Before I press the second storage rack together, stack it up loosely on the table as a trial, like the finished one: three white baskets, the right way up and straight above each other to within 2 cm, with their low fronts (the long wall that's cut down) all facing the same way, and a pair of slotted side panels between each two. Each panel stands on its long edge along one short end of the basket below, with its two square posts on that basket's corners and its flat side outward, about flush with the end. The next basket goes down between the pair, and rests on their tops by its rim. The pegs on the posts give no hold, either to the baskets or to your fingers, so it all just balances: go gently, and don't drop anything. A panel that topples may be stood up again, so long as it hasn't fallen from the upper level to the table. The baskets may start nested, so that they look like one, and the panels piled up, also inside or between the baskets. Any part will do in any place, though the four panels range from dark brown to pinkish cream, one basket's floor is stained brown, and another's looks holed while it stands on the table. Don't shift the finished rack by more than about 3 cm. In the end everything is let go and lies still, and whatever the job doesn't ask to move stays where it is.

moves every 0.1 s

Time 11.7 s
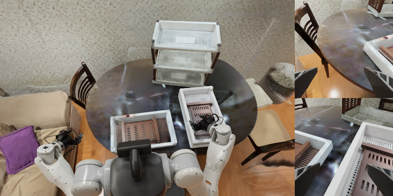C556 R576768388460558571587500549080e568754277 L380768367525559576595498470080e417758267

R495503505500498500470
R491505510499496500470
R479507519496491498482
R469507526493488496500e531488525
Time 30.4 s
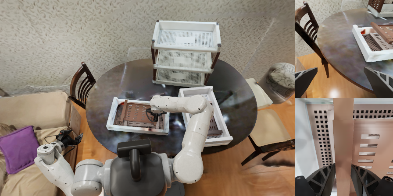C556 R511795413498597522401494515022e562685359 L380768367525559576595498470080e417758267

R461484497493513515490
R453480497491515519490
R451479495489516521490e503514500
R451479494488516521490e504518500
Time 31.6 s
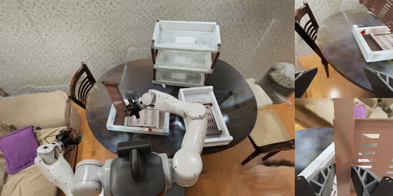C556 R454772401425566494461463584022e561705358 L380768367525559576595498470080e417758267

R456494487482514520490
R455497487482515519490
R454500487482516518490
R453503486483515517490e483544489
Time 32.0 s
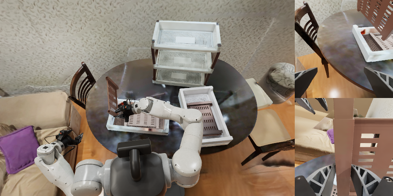C556 R436769398410544500490479597022e557717356 L380768367525559576595498470080e417758267

R453505485484514517490e480546486
R460509486485512514490
R466510487488510511490
R476504493493507507490
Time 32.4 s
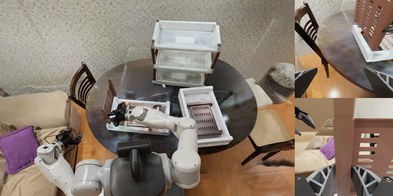C556 R422771394405529510509497600022e550729352 L380768367525559576595498470080e417758267

R484504493495503504490
R493501498498502502490
R497500500
hold
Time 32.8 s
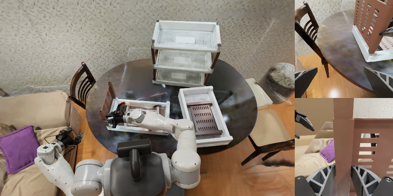C556 R420772393404527511512500599022e548732351 L380768367525559576595498470080e417758267

hold
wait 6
R501504500
R502509500
R503513500
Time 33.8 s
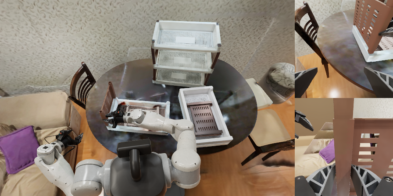C556 R420773393404526512512500599022e548732350 L380768367525559576595498470080e417758267

R503515499500500501490
R501514498
R500514497
R499509497
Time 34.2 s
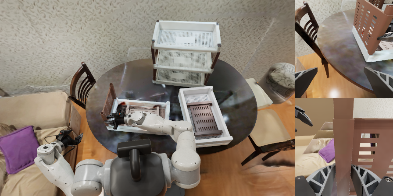C556 R420778394404525512512500599022e547734349 L380768367525559576595498470080e417758267

R500508498
R500506498
R500506498
R500503498
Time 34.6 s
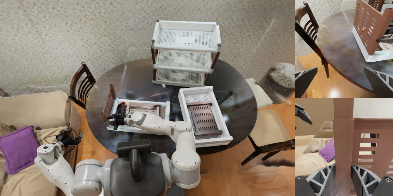C556 R420779393404525512512500599022e546735349 L380768367525559576595498470080e417758267

R500503498
R500502499
R500502499
R500502498
R500502498
R500502499
R500502499
R500501499
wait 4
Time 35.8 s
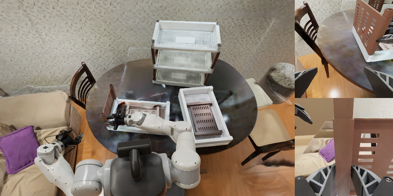C556 R420779393404525512512500599022e546735349 L380768367525559576595498470080e417757266

R501501499500500499517 L506495503501502502460
R501501499500500499517 L512491505502504504460
R501500500500500500514 L526482511505509509472e490494489
R500497503 L536475516506513513491e484491488
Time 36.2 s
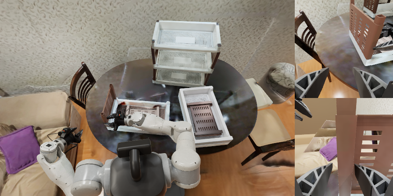C556 R420780393404526511512500599037e547735349 L386763370526558577592508463041e415756265

R505497502 L546474519505517518500
R510496500 L550472523506519521500
R516495498 L552474525506520523500e465485509
R520494498 L550476526505519524500e456479516
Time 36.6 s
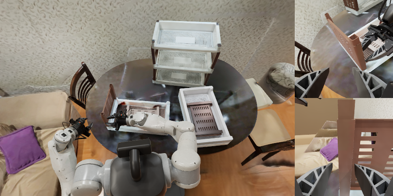C556 R424779392404525511511500599037e551734348 L405753381527562574574536443040e404751267

R525492499 L548483524503519524500
R529490499 L546484524502519524500
R537491500498503498513 L544487524501519524500
R544493502497505496513 L542488525501519524500
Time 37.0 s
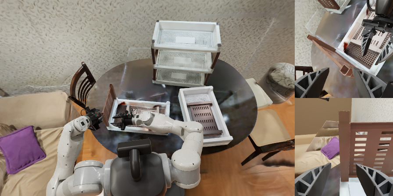C556 R436776391405527512513502599046e563731346 L422747391523570568540556428040e388741282

R555496505495509494507e544493478 L538492524499519524500e472460561
R564499507492512492500e547492473 L536494524498519524500e483460564
R569503505491514492500 L532496524498519524500
R571503505491515491500 L533497524498520523500
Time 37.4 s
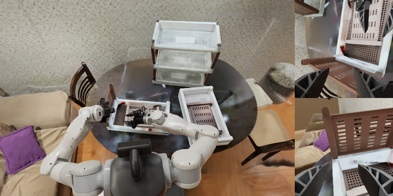C556 R460775394411540524530510595049e580727337 L436747400515580558499559419040e382728306

R572501505491515491500 L532500523497520522500
R571500505491516491500 L531503522496519522500e519472553
R572501505491517491500e532482465 L528507521495520521500e520470547
R571501504491517491500e528482465 L524509520495521522500
